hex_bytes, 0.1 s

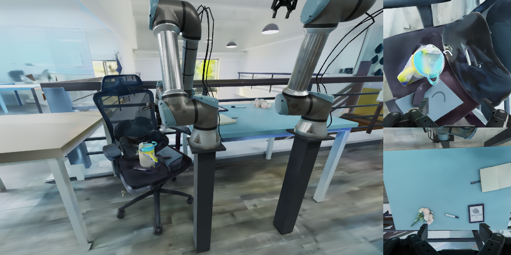R 558 -314 1140, -3 96 29, -98 3 -18, 87. L -248 370 1056, -21 96 19, -26 -24 94, 88. Camera 350, 0 34 94, 100 0 0

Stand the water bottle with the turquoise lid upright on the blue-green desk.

80080080080080080000080571789382A7FB8E3000
